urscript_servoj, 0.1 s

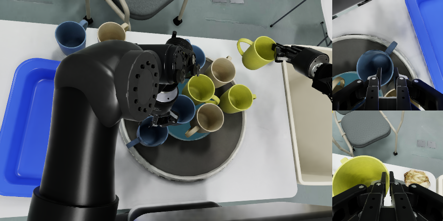R joints 45 -37 33 54 73 -26 -4, 534 -337 181, 66 18 -73, 25 -97 -1, 8. L joints -106 -8 43 -67 -4 -52 31, 272 86 171, -28 4 -96, 37 93 -7, 25. Camera 149 207 874, 21 -24 -95, 0 -97 24
servoj([0.7869, -0.6387, 0.5734, 0.9486, 1.2785, -0.4484, -0.0755]) # right
rq_move(231) # right
servoj([-1.8488, -0.1318, 0.7536, -1.1714, -0.0688, -0.9163, 0.5479]) # left
rq_move(182) # left

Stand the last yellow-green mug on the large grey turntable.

servoj([0.8469, -0.7927, 0.5203, 1.1493, 1.1992, -0.5109, -0.2412]) # right
rq_move(255) # right
servoj([-1.9249, -0.0689, 0.7849, -1.1820, -0.3270, -0.9036, 0.6059]) # left
rq_move(181) # left
